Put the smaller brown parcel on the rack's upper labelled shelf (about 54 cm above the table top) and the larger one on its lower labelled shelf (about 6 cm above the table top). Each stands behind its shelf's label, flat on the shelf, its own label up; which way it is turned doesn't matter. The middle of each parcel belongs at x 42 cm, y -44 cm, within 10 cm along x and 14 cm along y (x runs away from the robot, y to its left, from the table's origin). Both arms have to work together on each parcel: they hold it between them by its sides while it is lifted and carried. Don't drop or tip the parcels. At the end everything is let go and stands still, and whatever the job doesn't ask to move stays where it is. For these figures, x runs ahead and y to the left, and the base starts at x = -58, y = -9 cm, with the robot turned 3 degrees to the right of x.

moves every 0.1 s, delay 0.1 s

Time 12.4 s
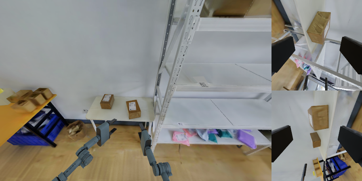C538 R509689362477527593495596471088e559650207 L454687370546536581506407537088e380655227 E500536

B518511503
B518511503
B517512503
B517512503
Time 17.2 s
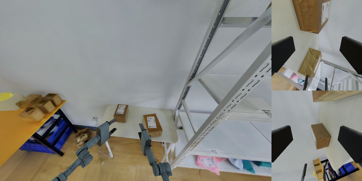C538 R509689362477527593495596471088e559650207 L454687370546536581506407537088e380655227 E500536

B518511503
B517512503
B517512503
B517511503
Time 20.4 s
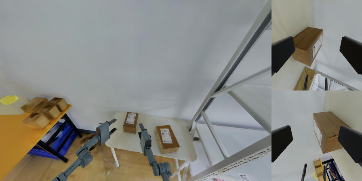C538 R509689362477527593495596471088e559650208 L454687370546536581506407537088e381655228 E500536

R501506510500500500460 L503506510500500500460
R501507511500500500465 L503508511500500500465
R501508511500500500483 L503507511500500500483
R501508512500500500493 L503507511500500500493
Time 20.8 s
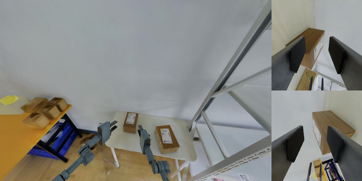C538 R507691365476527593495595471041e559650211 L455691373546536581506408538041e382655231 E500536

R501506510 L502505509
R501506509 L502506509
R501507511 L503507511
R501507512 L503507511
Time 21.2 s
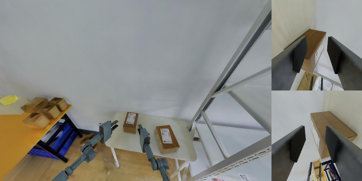C538 R507694369476527593495595471037e559651216 L456694377546536581506408538038e384655235 E500536

R501508511 L503507511
R501508511 L502508511
R501506510 L502505509
R501506510 L502505509
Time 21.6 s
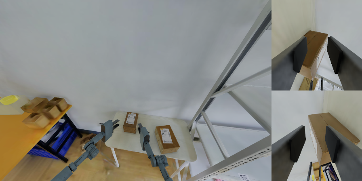C538 R508698374476527593495595471037e560651222 L458697382546536581506408538038e386655239 E500536

R501507511 L503507511
R502508512 L503508511
R502507511 L503507510
R501506510 L502506510
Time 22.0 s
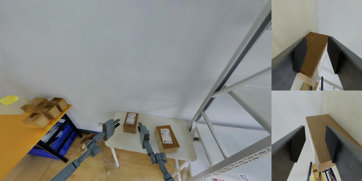C538 R508701379476527593495596471037e561652227 L459700386546536581506408538038e388654244 E500536

R501506509 L502505509
R501506509 L503505508
R500504507 L502504506
R500503506 L501503506
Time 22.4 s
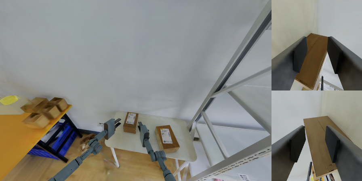C538 R508703382476527593495596471037e561651232 L460703389547536581506408538038e390654248 E500536

R501504506 L502503506
R501503506 L502503505
R501503505 L501503505
R500503504 L501503505
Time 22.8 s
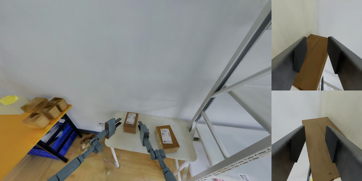C538 R509705385476527593495595471037e561651235 L461704391547536581507408538038e391653250 E500536

R500503504 L501503504
R501503504 L501502504
R501503503 L501502503
R500502503 L501501503
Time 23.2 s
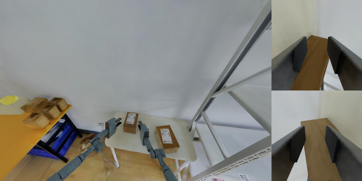C538 R509706386476527593495595471037e561651238 L461706393547536581507408538038e392653252 E500536

R500501503 L500501503
R500502503e505501505 L500501503
R500502502e505501505 L501502502
R501502502 L501502502
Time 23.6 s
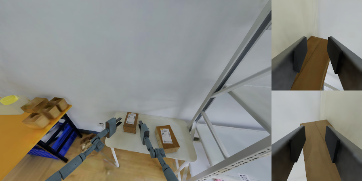C538 R510707388477527593494595471037e562651240 L461706394547536581507408538038e393652253 E500536

R501502502 L500501503
R500502503 L500501503
R500501503 L501501502
R500501503 L501501502
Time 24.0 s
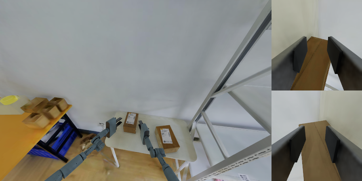C538 R510708389476527593495595471037e563651241 L462707395547536581507408538038e393652255 E500536

R500502502 L501501503
R500502502 L500501503
R500501502 L500501502
hold
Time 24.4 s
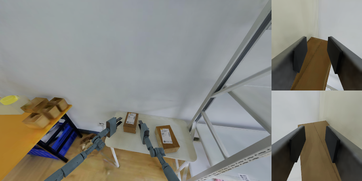C538 R510708390476527593495595471037e563650243 L462708396547536581507408538038e394651256 E500536

hold
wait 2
R498500500 L506500499
R496500501 L512500498
R495500501 L515500497
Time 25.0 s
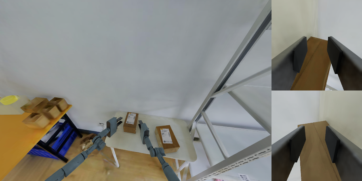C538 R510709390476527593495595471037e563650243 L463707396547536581506407537038e395652256 E500536

R495500501 L514501497
R495500501 L513500497
R494500501 L510500498
R494500501 L507500499
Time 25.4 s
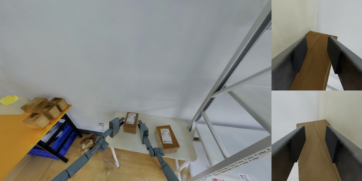C538 R508709390477527593494595470037e562649244 L469707395547536581506407537038e401652255 E500536

R494500501 L506500499
R494500501 L506500499
R493500501 L506500498
R493500501 L506501498
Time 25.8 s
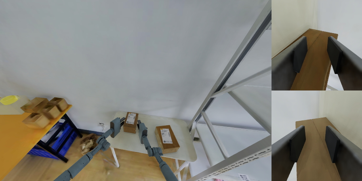C538 R506709391477528593494595470037e560648245 L471707395546536581506407537038e403652254 E500536

R497500501 L505501499
L502500499
R499493500 L501494499
R499487500 L501488500
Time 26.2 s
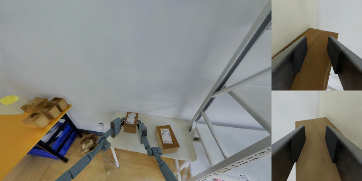C538 R506709391477528593494595470037e559648246 L471707395546536581506408538038e404652254 E500536

R499485500e503503492 L501487499
R499485500e503503493 L501486499
R498488499 L502488499
R500487499 L502488499
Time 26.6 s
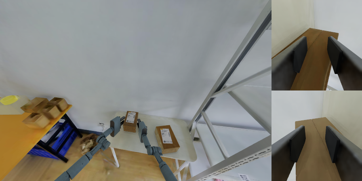C538 R506704391477528593495595470037e559649243 L471702395546536581507408538038e403653252 E500536

R500486499 L502487499
R500486499 L502486499500499500500
R499489499 L501488499
R500488499500499500500 L503488497
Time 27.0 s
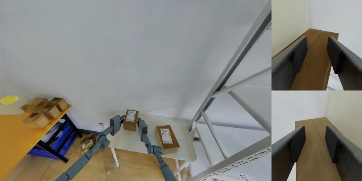C538 R506698391477528593495595470037e558649240 L471696395545537582507408538038e403653251 E500536

R501486499 L503487496
R502486498501499500500 L503486497500499500500
R501489498 L503489497
R501489498500498500500 L503489496501499500500
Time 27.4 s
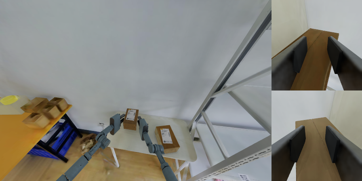C538 R507693390476528593496596471037e559650237 L472691393544537582506408538038e404654249 E500536

R502487497 L503488495500498500500
R503486498 L504487495
R502486498500499500500 L505486496500499499500e501501496
R501486497 L504486496
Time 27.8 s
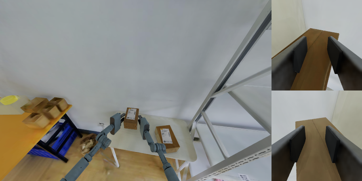C538 R508688390474528593496595470037e560651235 L473686392542537583505408538038e407655246 E500536

R502487497501498500500 L504487495500499500500
R502489498e508503498 L504489496
R503489498 L504489496500499499500
R502487498500499499500 L503487496501498500500
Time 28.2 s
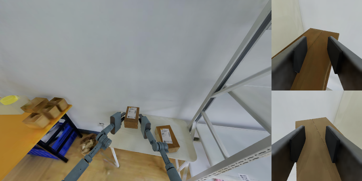C538 R509682389473527592497596471037e562652233 L474681390540537584505408538038e408655244 E500536

R501487497 L504487495
R502486498500499500500 L505487495500498499500e498501499
R502487498e512504501 L504487496e496500501
R503486497500498500500e514505501 L504486495
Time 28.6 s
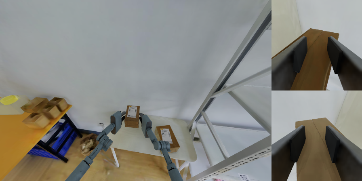C538 R510677388472528592498595470037e563652232 L475675388538536585503408538038e410655242 E500536

R502488498 L504488496500499500500
R502489498 L504489496
R502488498500499500500 L504487496500499500500e497500501
R502486498e511503502 L504486496500498500500e496500502
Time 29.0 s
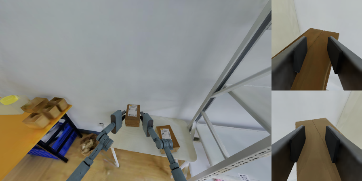C538 R511672387470528591499595470037e566653232 L476670387536537586503408538038e412656241 E500536

R502486497500498500500e511503502 L504487495
R502485498 L504486495501499500500
R502487498 L504487496
R502488498500499500500 L504489496500499499500e495500504
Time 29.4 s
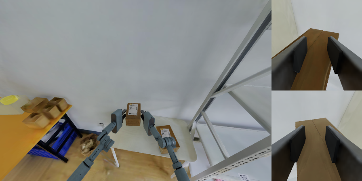C538 R512666386468528591500595470037e569654232 L477665385534536587502408538038e411656241 E500536

R501488498e512503504 L504488496e492500506
R502487498501498500500e513503504 L504487496500499501500
R502486497 L504486496
R502486497 L505486495500498499500e496499505
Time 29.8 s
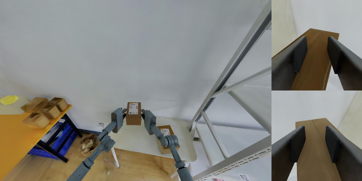C538 R513661385466528590500595470037e572655233 L478660383532537587501408539038e411656242 E500536

R502487498500499500500 L504486496e493499507
R502487498e512502506 L504486496501499500500
R502488498500498500500e512502506 L504488496
R500493499 L503494498e495499506
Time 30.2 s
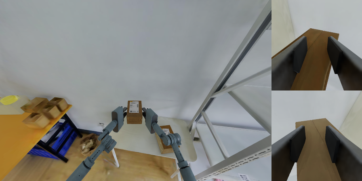C538 R514656384465528590500595470037e574655233 L479654382530536588500408538038e411655243 E500536

L502498499e492499507
hold
hold
hold
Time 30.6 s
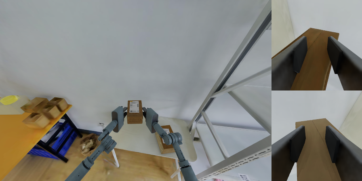C538 R514655384465528589501595470037e575655234 L479653381530536588500407538038e409655244 E500536

hold
B497499500
B493497499
B488496499
B484495499
B481494499
B480494500
B480493500
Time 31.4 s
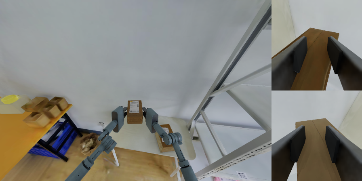C538 R514655384465528589501595470037e575655234 L479653381530536588500407538038e409655244 E500536

B480493499
B480493499
B480494499
B480494499
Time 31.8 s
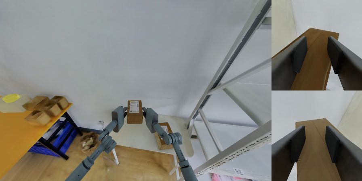C538 R514655384465528589501595470037e575655234 L479653381530536588500407538038e409655244 E500536

B480494499
B480493499
B481493499
B481493499
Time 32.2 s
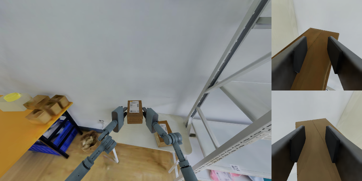C538 R514655384465528589501595470037e575655234 L479653381530536588500407538038e409655244 E500536

B481494499
B480494499
B480494499
B480493499
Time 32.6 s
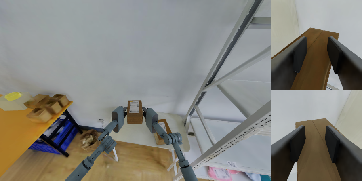C538 R514655384465528589501595470037e575655234 L479653381530536588500407538038e409655244 E500536

B480493499
B480493499
B480494499
B480494499
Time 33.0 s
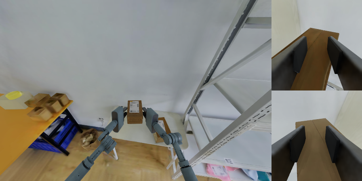C538 R514655384465528589501595470037e575655234 L479653381530536588500407538038e409655244 E500536

B480494499
B480493499
B480493499
B480493499
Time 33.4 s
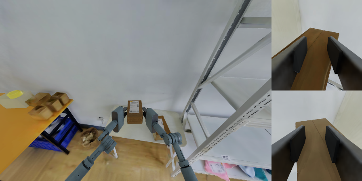C538 R514655384465528589501595470037e575655234 L479653381530536588500407538038e409655244 E500536

B480493499
B480494499
B480494499
B480494499
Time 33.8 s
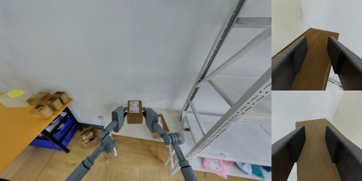C538 R514655384465528589501595470037e575655234 L479653381530536588500407538038e409655244 E500536

B480494499
B480493499
B480493499
B480493499
